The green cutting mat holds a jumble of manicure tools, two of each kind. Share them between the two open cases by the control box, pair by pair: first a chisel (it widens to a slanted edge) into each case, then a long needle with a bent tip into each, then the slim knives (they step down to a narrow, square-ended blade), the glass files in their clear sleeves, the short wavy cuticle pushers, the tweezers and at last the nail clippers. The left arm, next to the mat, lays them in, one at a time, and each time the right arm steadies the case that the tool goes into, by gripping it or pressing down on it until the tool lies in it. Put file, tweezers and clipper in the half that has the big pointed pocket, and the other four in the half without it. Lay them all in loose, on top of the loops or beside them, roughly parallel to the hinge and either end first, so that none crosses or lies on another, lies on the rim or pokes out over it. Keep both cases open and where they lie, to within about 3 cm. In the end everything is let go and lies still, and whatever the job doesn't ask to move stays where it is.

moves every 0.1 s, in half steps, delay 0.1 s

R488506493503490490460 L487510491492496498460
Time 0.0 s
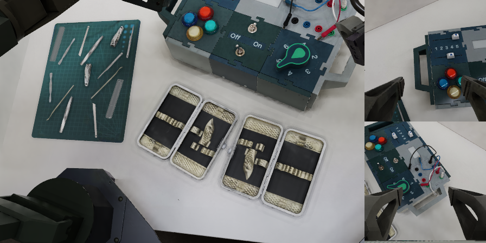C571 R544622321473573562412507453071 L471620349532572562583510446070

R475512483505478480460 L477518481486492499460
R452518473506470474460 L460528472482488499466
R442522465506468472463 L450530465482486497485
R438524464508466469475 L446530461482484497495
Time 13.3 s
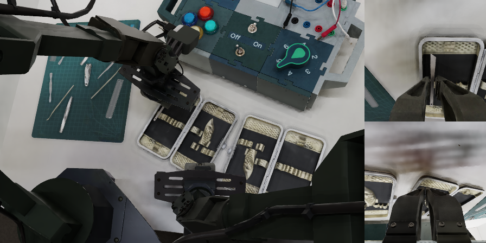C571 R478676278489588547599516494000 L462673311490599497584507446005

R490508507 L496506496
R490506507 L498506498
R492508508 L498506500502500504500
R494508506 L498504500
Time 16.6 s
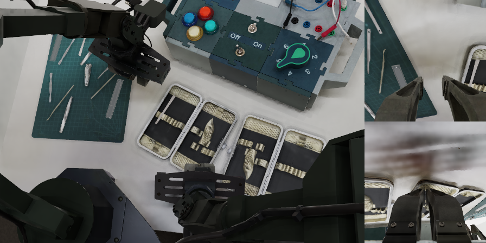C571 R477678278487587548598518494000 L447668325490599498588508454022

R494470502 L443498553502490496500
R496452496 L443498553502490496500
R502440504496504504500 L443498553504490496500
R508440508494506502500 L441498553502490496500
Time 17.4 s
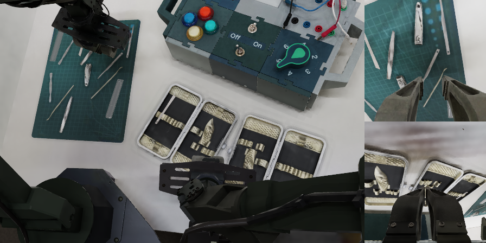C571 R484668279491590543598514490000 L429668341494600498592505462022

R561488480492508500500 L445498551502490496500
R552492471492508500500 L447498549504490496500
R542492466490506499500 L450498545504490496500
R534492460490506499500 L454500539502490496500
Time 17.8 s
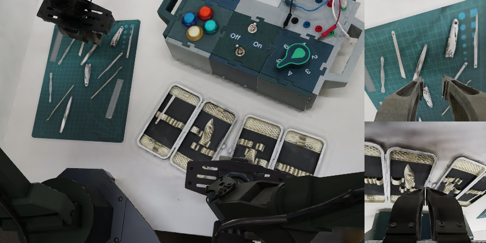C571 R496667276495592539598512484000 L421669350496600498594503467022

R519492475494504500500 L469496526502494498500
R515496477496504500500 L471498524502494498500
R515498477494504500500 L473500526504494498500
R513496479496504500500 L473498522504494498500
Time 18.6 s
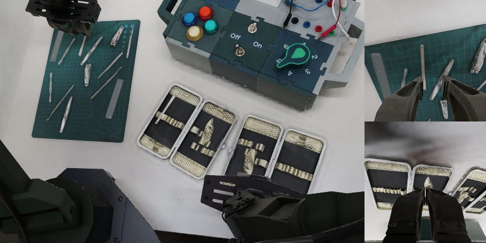C571 R502668268499595532597509478000 L414671356499600498597501474022

R504500492496502500500 L483498513502496498500
R505504490496504500500 L483500515502496498500
R504504492 L483500511
R502506494496502500500 L484498509
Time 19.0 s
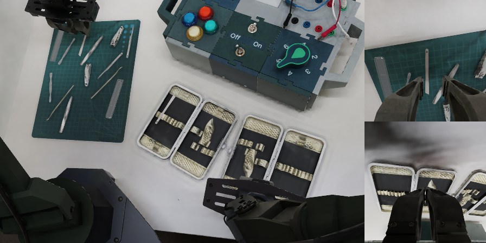C571 R503668266500595531597508476000 L412673358500600498597500476022

R502508494 L486500509504496500500
R504508498 L488498507
R504506500 L488494509
R502504500 L488494507
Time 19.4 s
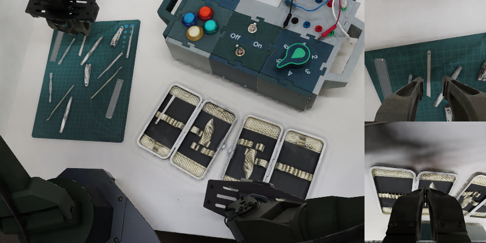C571 R503669265500596530597508476000 L412674358500600498597500477022

L488494507
L488492507
L488490507
L490492507
L494492506
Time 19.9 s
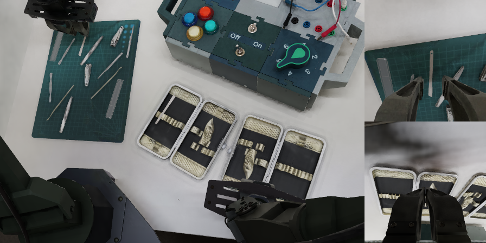C571 R503669265500596529597507475000 L411674358500600498597500478022

L498492506
L500494504
L498496502
L498496502
L500496502
L500496502
L500496502
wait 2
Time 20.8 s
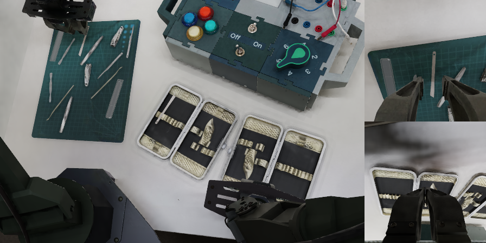C571 R503669265500596529597507475000 L410673359500600499598500478022

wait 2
L500504496
L500508492500502500500
L501510490
L501516484
L501518480498502500500
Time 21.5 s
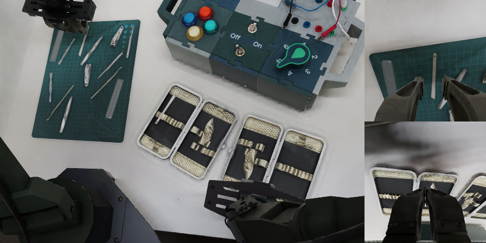C571 R503669265500596529597507475000 L410673359500600501597501477022

L501520480
L503520478
L503522478
L503522478
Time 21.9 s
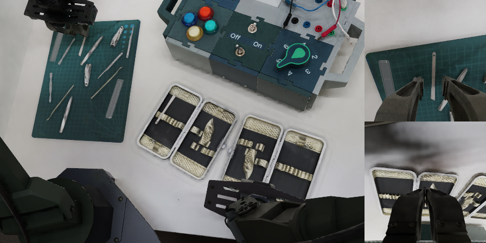C571 R503669265500596529597507475000 L411675358499600502597501476022

L503526478
L501528476494500498500
L503528474494500498500
L504532472492500498500
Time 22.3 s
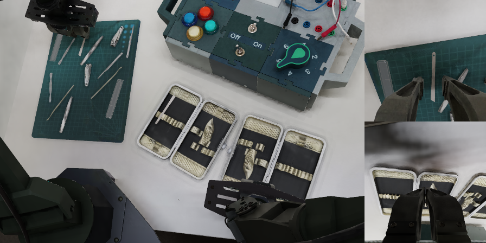C571 R503669265500596529597507475000 L411676358499600503597502476022

L504536470492500498500
L504536472492500498500
L504536470492500498500
L504536468492498498500
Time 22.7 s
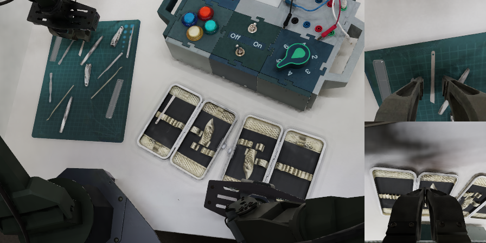C571 R503669265500596529597507475000 L411678357499600503597502476022

L504536470492498498500
L504538470492498498500
L500500500500500500500
hold
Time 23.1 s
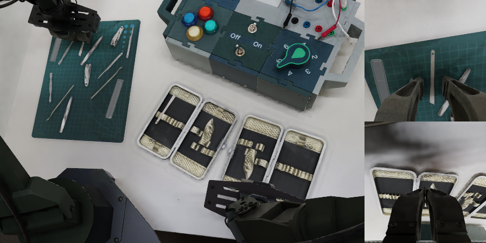C571 R503669265500596529597507475000 L411679356499600504597502476022

L502504496
L502504496
L502504496498500500478
L502504496498500500478
L502504496498500500490
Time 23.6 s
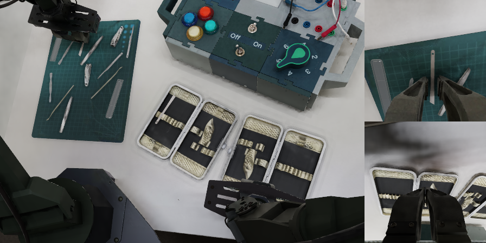C571 R503669265500596529597507475000 L411678356499600504597502476004

L502504496
L502504496
L502504496
L502484496500500500507
L502464496
L502444500
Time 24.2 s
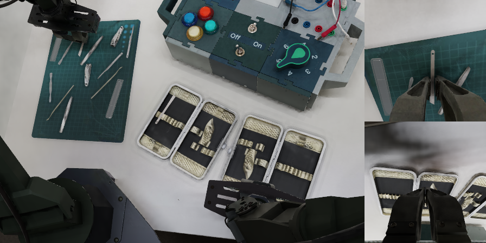C571 R503669265500596529597507475000 L411676356499600503597502476005

L502436498
L502458496
L500480498
L500494498
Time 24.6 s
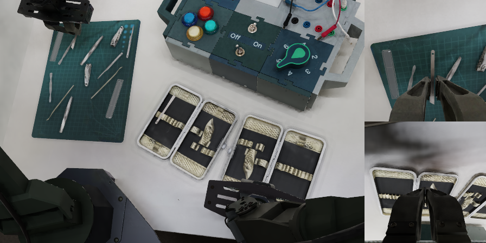C571 R503669265500596529597507475000 L411669356499600503597502476005

L500496498
L500496498
L500496498
hold
hold
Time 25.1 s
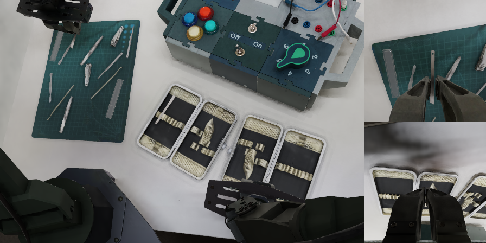C571 R503669265500596529597507475000 L411668356499600504597502476005

hold
hold
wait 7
L513500489
L527496476498502500500
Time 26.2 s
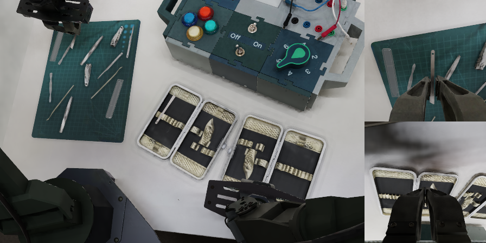C571 R503669265500596529597507475000 L411669355499600503597502476005

L546496461
L559498455
L565500448498504500500
L565502448
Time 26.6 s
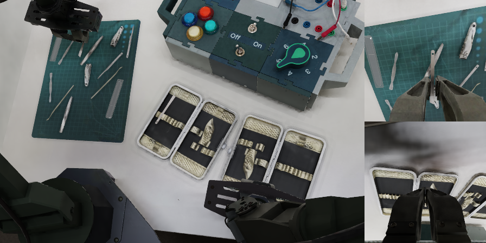C571 R503669265500596529597507475000 L419668348499600503597502476005

L565502446498506500500
L567502446498506500500
L565502446496506500500
L565502446496506500500
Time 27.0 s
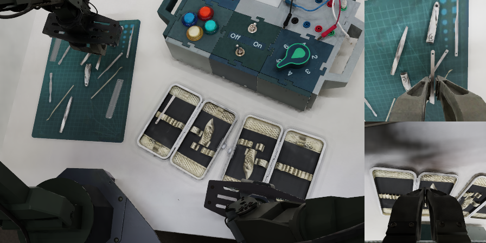C571 R503669265500596529597507475000 L429667340499600502597502475005

L565506444496506500500
L565504446
L567506446496506500500
L567506446496504500500
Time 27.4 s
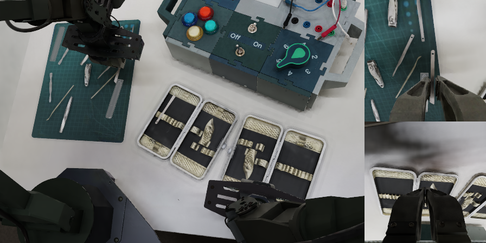C571 R503669265500596529597507475000 L440667331499600501596501473005

L567506446496506502500
L565506446496506502500
L565506446496506502500
L565506446496506500500
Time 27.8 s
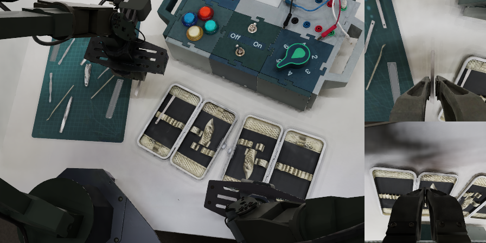C571 R503669265500596529597507475000 L451667323498600500596501472005

L567506446496506500500
L567506446496506500500
L567508446494506502500
L565506448496504502500
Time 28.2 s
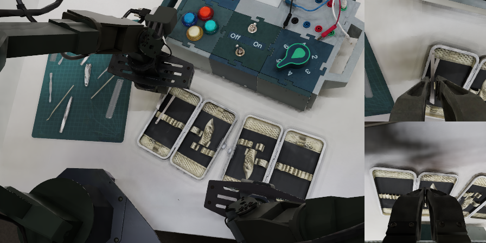C571 R503669265500596529597507475000 L463667315499600499596501470005

L565506446496504502500
L565508446494506502500
L567506450494506502500
L569508454496506502500
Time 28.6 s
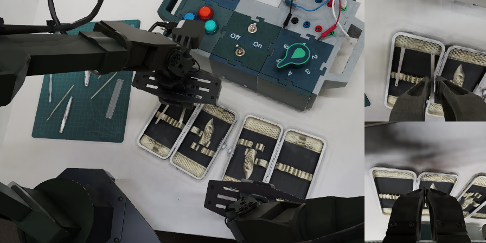C571 R503669265500596529597507475000 L476667305499600498595501469005

L571510454496504502500
L571510454496506502500
L569510454494506504500
L572510456494504504500
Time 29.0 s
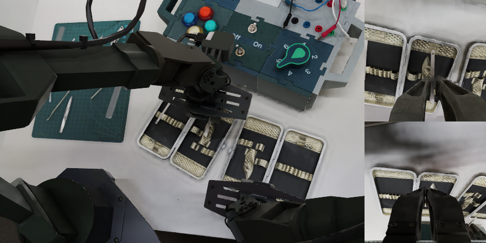C571 R503669265500596529597507475000 L487667299499600497595500468005

L572512456496504504500
L572512456496504502500
L572510456496506502500
L574510458496506502500
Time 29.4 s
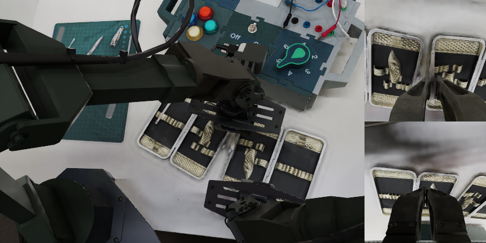C571 R503669265500596529597507475000 L499667292499600496594500467005

L574510458496506504500
L574510458496504504500
L568510460496504504500
L564512464496506502500
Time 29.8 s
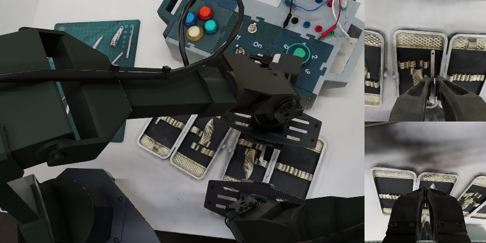C571 R503669265500596529597507475000 L512667286498600494594500465005

L558514467496506502500
L554516469
L535514476
L531516480
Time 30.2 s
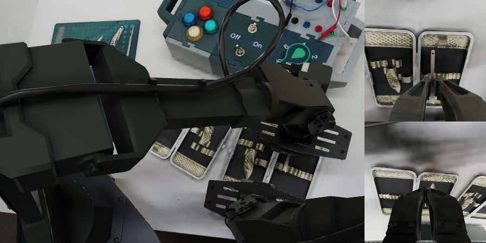C571 R503669265500596529597507475000 L521667281498600493593499464005

L531518482
L525518483498504502500
L523518481498506502500
L521520485498504502500
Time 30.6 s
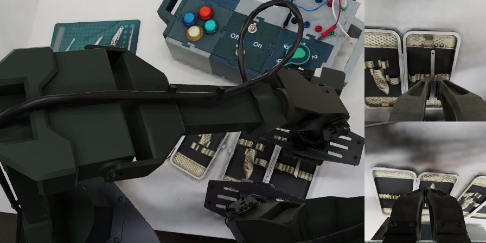C571 R503669265500596529597507475000 L526669279498600493593499464005

L521520485498504504500
L513516487
L511516487
L513518489498504502500
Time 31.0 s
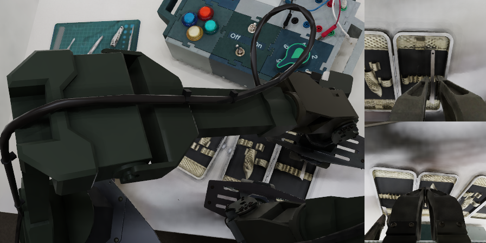C571 R503669265500596529597507475000 L528670278497600492593500463005

L511520487
L509520489
L507520490
L507516490
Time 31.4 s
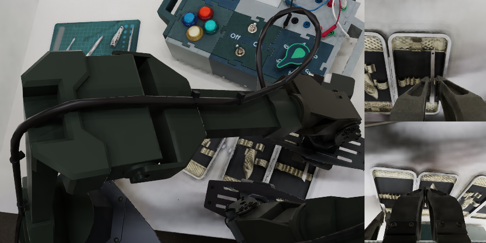C571 R503669265500596529597507475000 L529672278497600491593500463005

L507512490
L506510492
L506510492
L506510492
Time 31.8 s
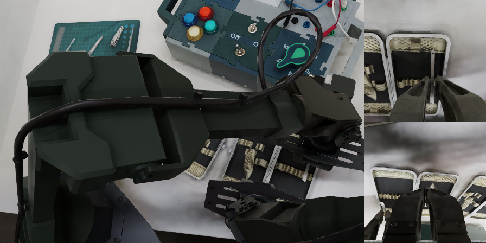C571 R503669265500596529597507475000 L529673277497600491593500463005

L502508494
L502504496
hold
hold
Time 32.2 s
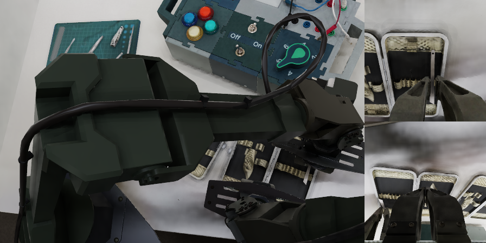C571 R503669265500596529597507475000 L530674277496600491592500462005

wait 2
R498508508500504500500
R497518516500508500500 L500502498500502500500
R497526518500506500500 L500504498
R495528512 L500506498
R494518506 L498504500
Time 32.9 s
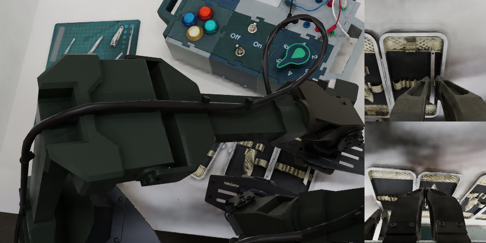C571 R504673267502596529596506472000 L530674276496600491592500461005

R494516502 L498504500500502500500
R494516502 L498504500
R496516500 L498504500
R496514500 L498504500
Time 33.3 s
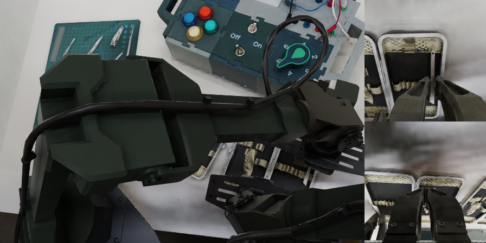C571 R504676267502596529596507473000 L530675276496600491591500460005

R496514500 L498504500500502500500
R498512500
R498508500 L498504500
R500506498
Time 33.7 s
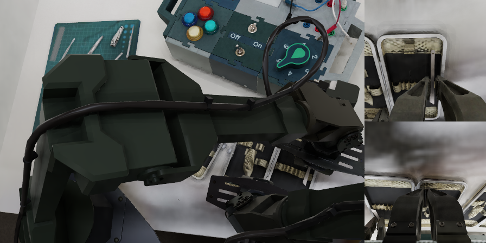C571 R504678267502596529596507472000 L530675276496600491591500459005

R502506498
R504506498
R506506498
R506504498
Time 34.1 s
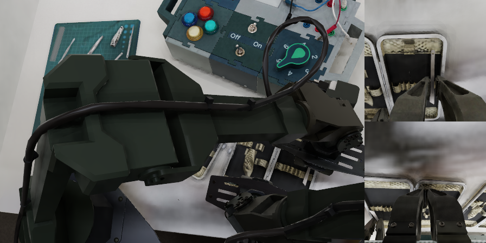C571 R503678267501596529596508472000 L530675276496600491591500459005

R506504498
R506504498
R506504498
R506504498
R504504498
R504504498
R504502498
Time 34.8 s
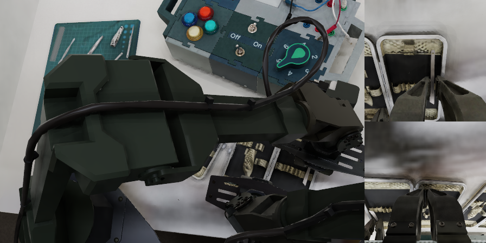C571 R503678267501596529596508472000 L530675276496600491591500459005

R506502498
R506502498 L498500500500502500514
R506504498 L498500500500502500508
R506504498
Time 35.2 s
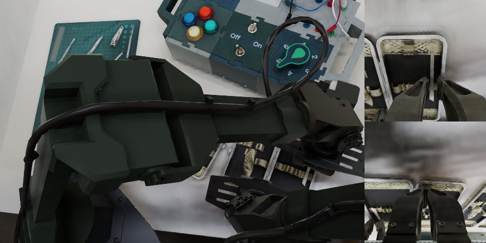C571 R503678267501596529596508472000 L530675276496600491591500458012

R504502498
R504502498
R506504498
R504502498
R504502498 L492486504
R506504498 L482470507500504500500
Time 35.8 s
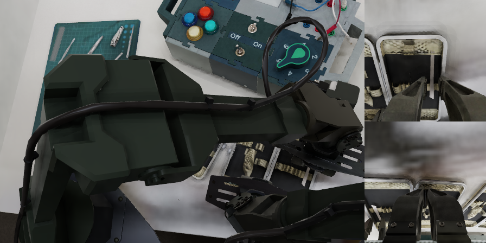C571 R503678267501596529596508472000 L529676276496600491591500458013

R504502498 L465456520502506498507
R504502498 L450452535502506496507
R504502498 L436464544
R506502498 L431476546502502498500
